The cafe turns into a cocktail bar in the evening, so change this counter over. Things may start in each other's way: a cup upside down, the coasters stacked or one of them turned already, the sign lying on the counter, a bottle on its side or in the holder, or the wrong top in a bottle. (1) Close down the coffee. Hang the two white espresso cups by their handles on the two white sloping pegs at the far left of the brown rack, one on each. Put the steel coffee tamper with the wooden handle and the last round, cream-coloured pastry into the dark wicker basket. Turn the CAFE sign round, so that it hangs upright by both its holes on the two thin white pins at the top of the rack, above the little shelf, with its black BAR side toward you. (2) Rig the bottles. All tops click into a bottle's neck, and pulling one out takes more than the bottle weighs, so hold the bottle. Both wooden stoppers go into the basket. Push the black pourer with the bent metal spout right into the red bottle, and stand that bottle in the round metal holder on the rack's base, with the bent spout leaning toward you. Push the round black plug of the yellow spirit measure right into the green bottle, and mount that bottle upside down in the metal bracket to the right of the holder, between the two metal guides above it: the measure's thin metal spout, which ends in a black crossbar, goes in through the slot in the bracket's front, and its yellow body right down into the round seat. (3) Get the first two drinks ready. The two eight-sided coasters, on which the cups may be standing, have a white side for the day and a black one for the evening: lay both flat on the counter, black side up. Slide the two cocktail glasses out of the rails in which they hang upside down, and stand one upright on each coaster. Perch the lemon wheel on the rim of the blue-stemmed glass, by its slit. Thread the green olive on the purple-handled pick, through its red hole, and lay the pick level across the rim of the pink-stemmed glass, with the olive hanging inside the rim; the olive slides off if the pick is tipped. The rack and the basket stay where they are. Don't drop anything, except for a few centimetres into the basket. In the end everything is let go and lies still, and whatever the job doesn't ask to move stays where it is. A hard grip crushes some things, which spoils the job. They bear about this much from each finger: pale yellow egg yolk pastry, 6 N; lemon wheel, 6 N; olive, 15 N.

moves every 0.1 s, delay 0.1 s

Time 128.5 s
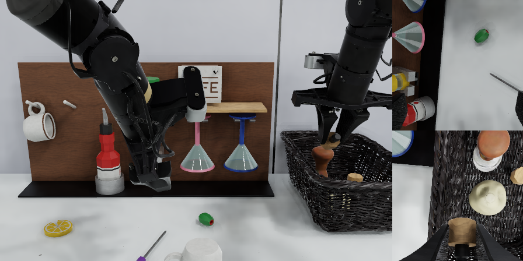C517 R559555413494595532600504507026 L488555391520578559507559419099

R535533487494512491490 L507510473505517525500
R525544489495508494490 L506510474506518526500
R514548494497504497490 L505511477507517525500
R508546497 L505512479507516525500
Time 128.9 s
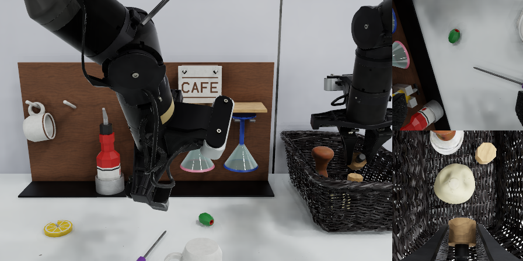C517 R569564409507596526600495495026 L492557381511580559474560424099

R505536499 L504514481507516526500
R504528499 L503516481507517527500
R504517499 L503519481508518529500
R505510498 L504520480509520530500
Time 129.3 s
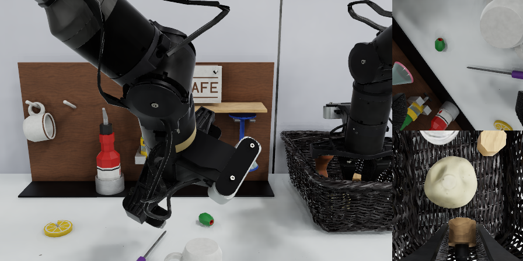C517 R569575409507596526600494494026 L495560374503577564444554437099

R505506497 L505520481510521530500
R505505497 L505519482510520529500
R505505497 L505519483510520528500
R505505497 L505519482510520528500
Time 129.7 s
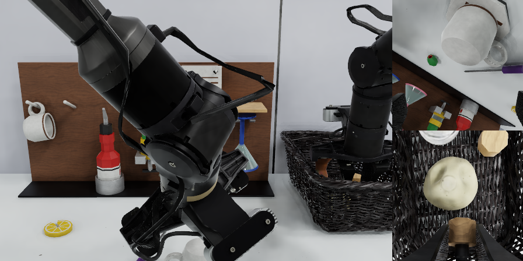C517 R570576409507596526600494494026 L498567366497571571418538458099

R504505497 L504520481510520529500
R502503498 L504520481510520530500
R500502499 L502518486509517526500
L501516492508514521500
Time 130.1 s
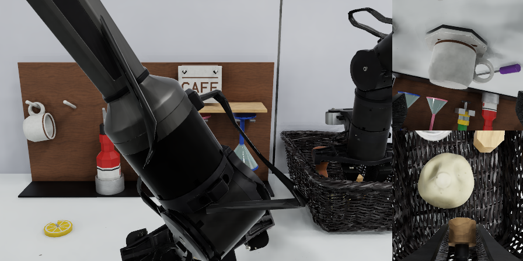C517 R571577409508596525600494494026 L500573359494563577403514481099

L499513504505509514500
L498512512504505508500
L497508512503502505500
L497505508502501503500
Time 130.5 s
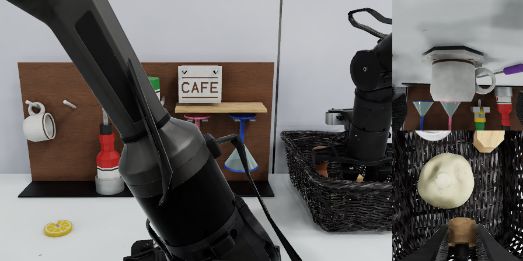C517 R571577409508596525600494494026 L501577359494559581400502492099

L497503505
L498502503
L498503503
L498503503
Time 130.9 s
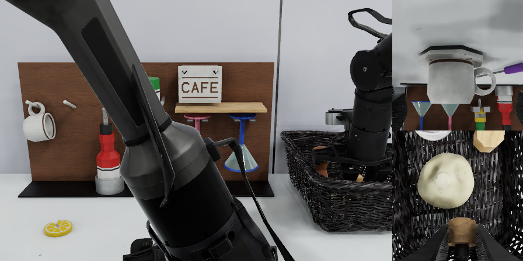C517 R571577409508596525600494494026 L500577360494558581400501492099

L498502502
L498501501
hold
hold
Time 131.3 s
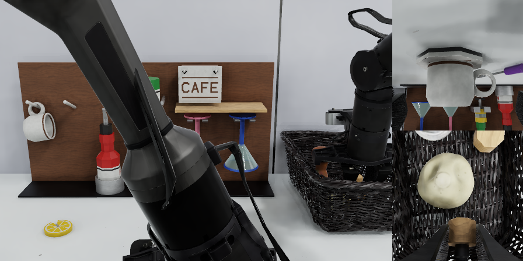C517 R571577409508596525600494494026 L500578360494558581400500492099

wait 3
R500500500500500500518
R500500499500500500518
R499490497500500500511 L500504507
R498480494 L500508514
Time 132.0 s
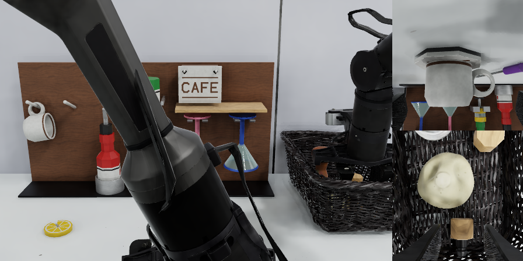C517 R571577408508596525600494494041 L500578360493558582400500492099

R497469491 L500511519500499500500
R497461489 L503513520
R497464490 L506512517
R497468492 L507510514
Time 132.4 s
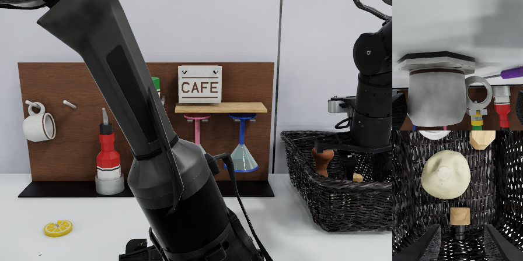C517 R571570406509596525600493493042 L497582367490556582401497490099

R497478496 L508506508
R497486498 L508503504
R497490499 L508501501
R496492500 L508501500
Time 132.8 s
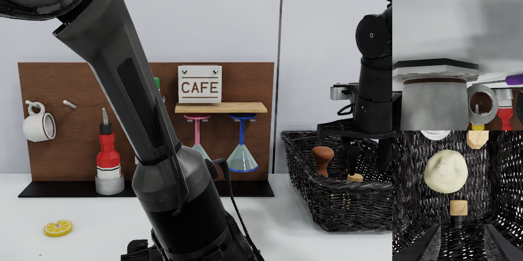C517 R571565405509596525599492493042 L497584369490556582401497490099

R496492500 L508501500
R497493500 L508501500
R499495500 L506501499
R500498500 L503500499
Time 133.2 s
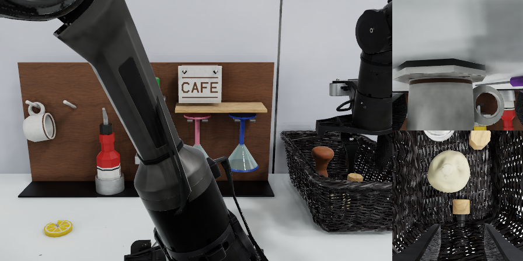C517 R570563405508596525600493493042 L498584369491557582400499490099

hold
hold
hold
L501500500500500500468
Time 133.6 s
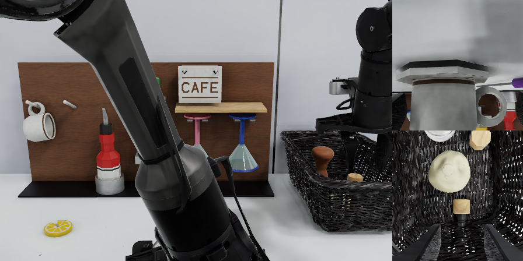C517 R570563405508596525600494493042 L499584369492558581400499491099

L501500500501500500468
L500500500500500500482
L500500500500500500490
L500500500500500501490
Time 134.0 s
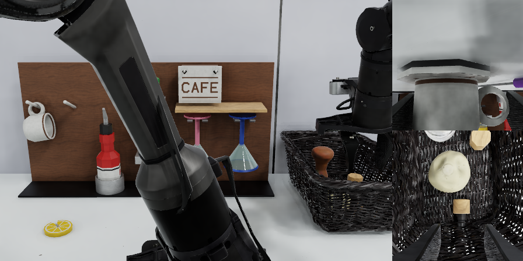C517 R570563405508596525600494493042 L499584369492557581400500491079

L500500500500500501490
L497487502499497497490
L494475503497494494490
L489469510491482479490
L485470516486471467490
L487471520483463454490
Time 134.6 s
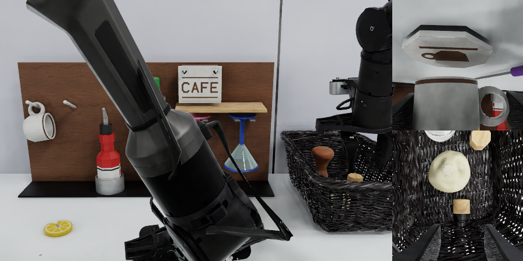C517 R570563405508596525600494493042 L498577371491563577403511480079

L492471521483460447490
L499466520485462444490
L504461520487464444490
L505456519489467445490
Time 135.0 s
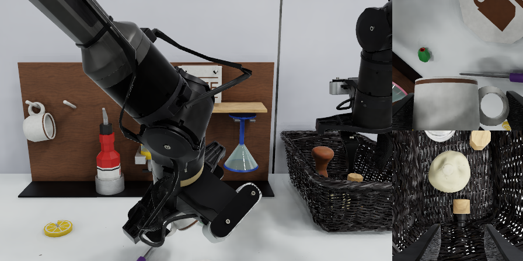C517 R570563405508596525600494493042 L494568378500578562440549437079

L507452519491469447490
L506453518493473451490
L505453517495475455490
L503459514497479461490
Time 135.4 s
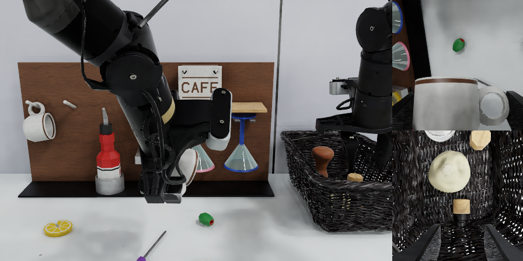C517 R570563405508596525600494493042 L494556384521578558497560420079

L501464511497482466490
L499469509497484469490
L497473507497485471490
R493492507503500500540 L495475507497484471490
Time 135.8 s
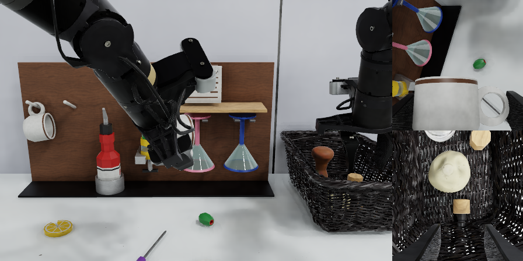C517 R570563405508596525600494493042 L494546388534571562534552421079

R486484515506501500540 L494476508497484471490
R477475523509501500540 L491477509497482470490
R472472526511501499525 L489478510497481469490
R466471528512501498512 L486480512497479468490
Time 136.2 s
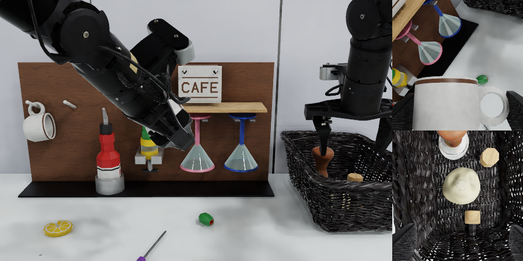C517 R564556410507594533600496493092 L492541390542563566561534428079

R461471528514501497500 L484481514497478467490
R457474526514500497500 L479483518497475465490
R455478524514500497500 L475484520497473464490
R447482521515498497500 L469485524498471464490
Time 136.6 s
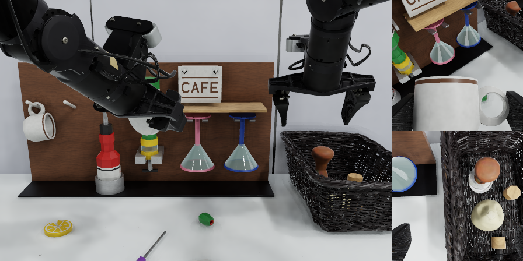C517 R549546420507587548600495493099 L487538394543553573584506446079

R440485518517498496500 L465486526499470464490
R434487514519496496500 L462488528500470466490
R431488513520495498500 L460492528501470467490
R437486512520496500500 L458494527502471470490
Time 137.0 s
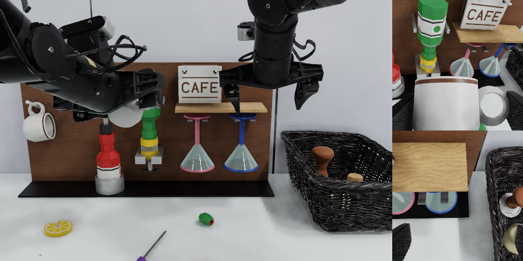C517 R529542424509577563600492496099 L476536402534541585593471476079

R445484512520496502500 L457495526503472472490
R455481514519498503500 L457495526504473474490
R461478515518498504500 L458496525505474475490
R469480517516499505500 L459495524506474476490
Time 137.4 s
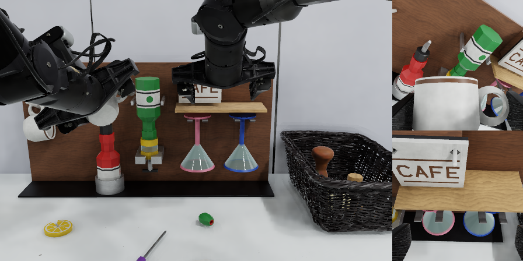C517 R511537427504563578600495499099 L464537410518533593583445504079

R475483519514499505500 L460493524507475477490
R484493519510499503500 L461492524508476479490
R492501519506499501500 L462494523508476480490
R497504513 L464496522508477481490
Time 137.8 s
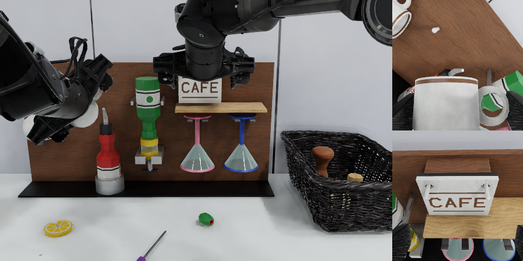C517 R503533433501552585600500499099 L453538417499528596564426522079

R498503508 L464499521508477481490
R501500505 L468501520508478483490
R501498504 L471503519508479484490
R501498504 L476506518507480485490
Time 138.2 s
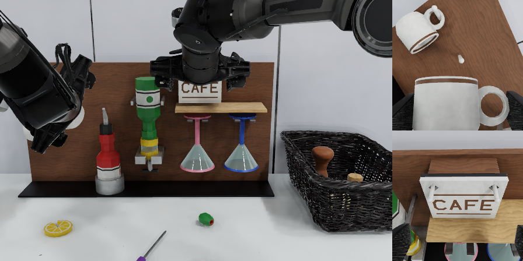C517 R502534434500552586600500499099 L444541424482525595542414530079

R501498504 L479508519507481485490
R501499504 L483507518506485488490
R500500502 L486505516505488492490
L490501515504492496490
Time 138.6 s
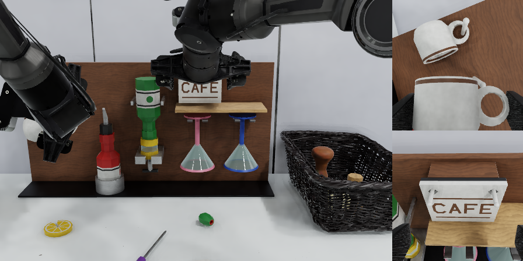C517 R502534435500550586600500500099 L439546430469525592523408533079

L491498514504495499490
L492495509503497500490
L493493505503497501490
L493492502503498501490
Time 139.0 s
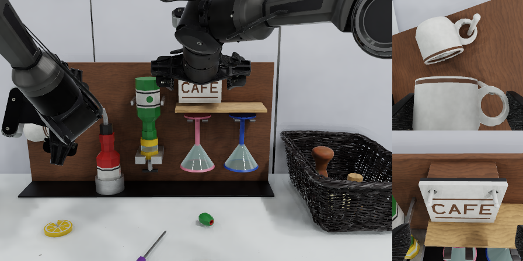C517 R502534435500550586600500500099 L439549434466525591519407532079

L494492501502498501490
L494493501502498501490
L494492501502498501490
L495493501
L496494500
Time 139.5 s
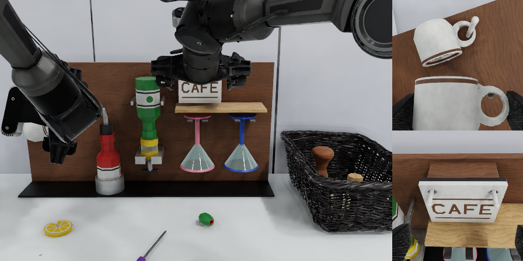C517 R502534435500550586600500500099 L438548435466524591519407532079

L498496500
L499497500
L500498500
hold
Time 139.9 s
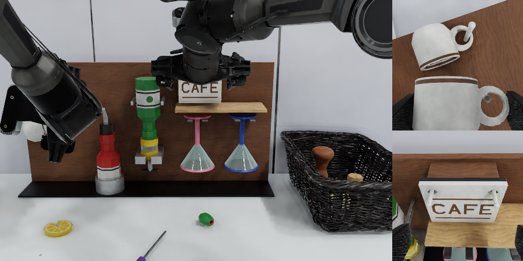C517 R502534435500550586600500500099 L437547435464523591519407531079

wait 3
L500500503
L500500506
L500503510501499500490
L500508512
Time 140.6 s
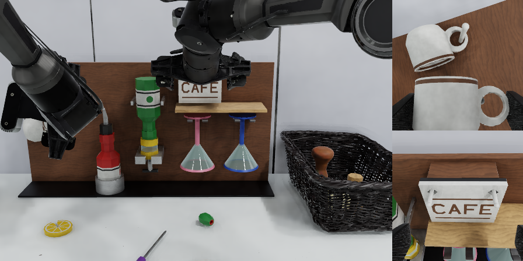C517 R502534435500550586600500500099 L437546436464522591519406530079

L500511514
L500511515
L501511515
L502512514
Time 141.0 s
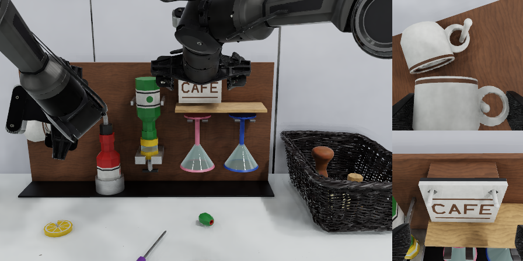C517 R502534435500550586600500500099 L437548440463521590518406529079

L503511509
L502509505
L502508502
L502508501
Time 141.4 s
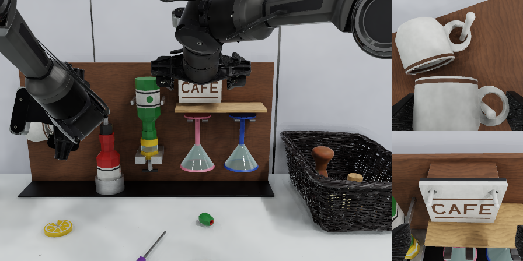C517 R502534435500550586600500500099 L437549443462520590519406529079

L502508501
L502508501
L502507501
L502505500
L502503500
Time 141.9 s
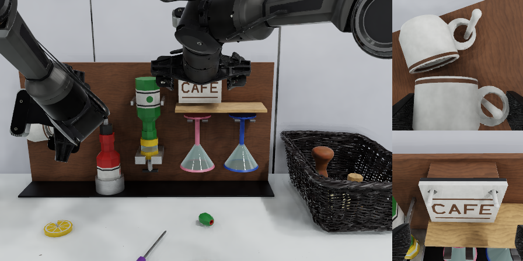C517 R502534435500550586600500500099 L437550443463522590518406530079

hold
hold
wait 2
L500500500500500500519
L500500500500500500519
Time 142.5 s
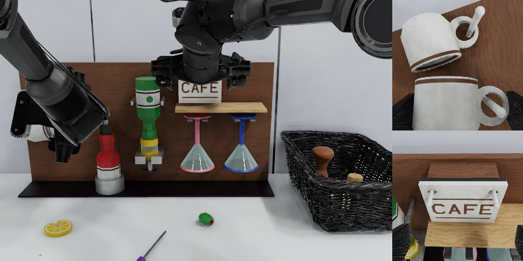C517 R502534435500550586600500500099 L437551443463522590518407530082

L500500500500500500511
hold
hold
hold
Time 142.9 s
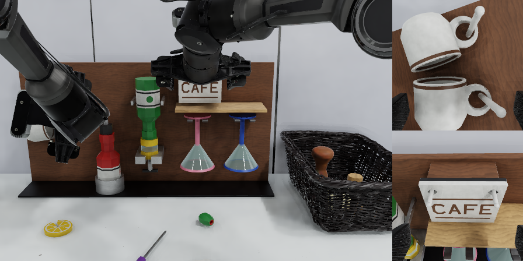C517 R502534435500550586600500500099 L437551443463522590519407530096

L504498490
L508497480
L511495471
L514492466
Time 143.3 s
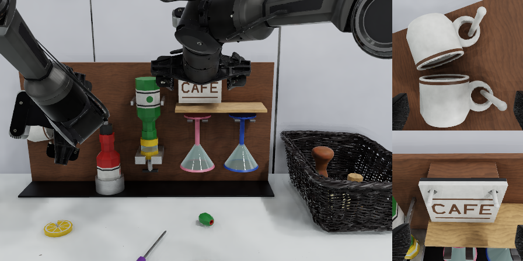C517 R502534435500550586600500500099 L438551440464523590519407531096

L511492469
L507493473501499499500
L502496483
L500497490
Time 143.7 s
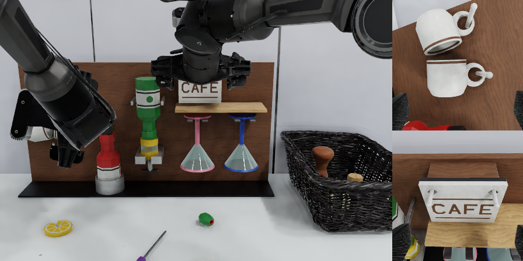C517 R502534435500550586600500500099 L443549431465523591520407531096

L498498494
L498498495
L498498496
L498499496
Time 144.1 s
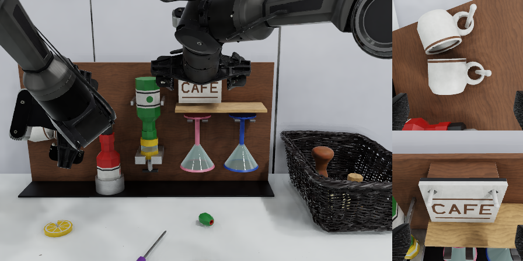C517 R502534435500550586600500500099 L443548431465522591520407531096

L498499496
L499499498
hold
hold
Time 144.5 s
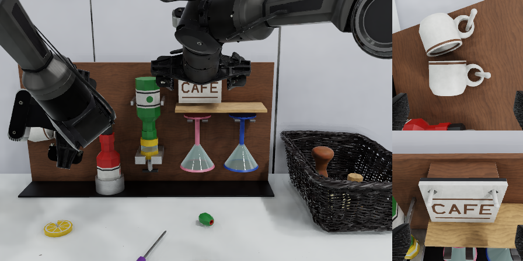C517 R502534435500550586600500500099 L442548430464522590519407531096

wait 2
R500504507
R500508514
R501511519
R502513521
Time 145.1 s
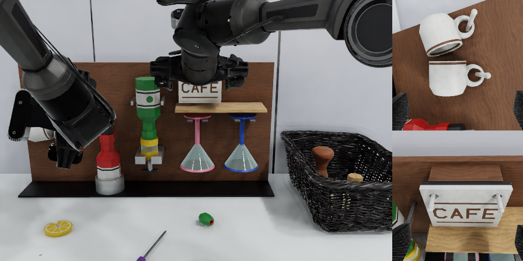C517 R502535438500549587600500499099 L442548430464522590519407531096

R502512518
R501510515
R501506508
R501503503
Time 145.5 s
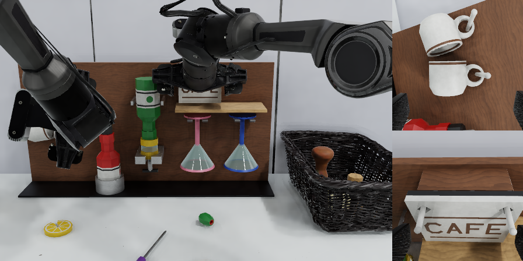C517 R502539444500549587600500500099 L442548430464522590519407531096

R502502500
R502501500
R502501500
R502501500
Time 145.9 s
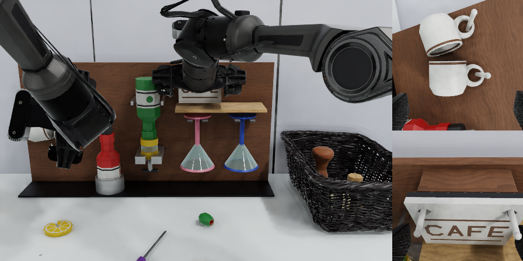C517 R502539444500550587600500500099 L442548430464522590519407531096

R502502500
R502502500
hold
hold
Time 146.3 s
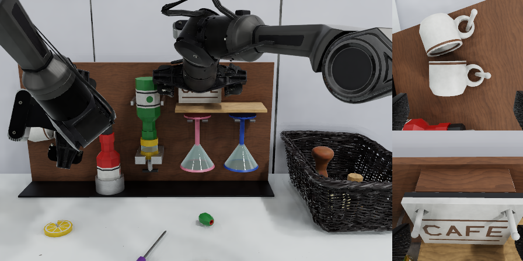C517 R502539444500550587600500500099 L442548430464522590519407531096

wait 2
R500500500500500500473
R500500500500500500473
R500500500500500500485
R500500500500500501489
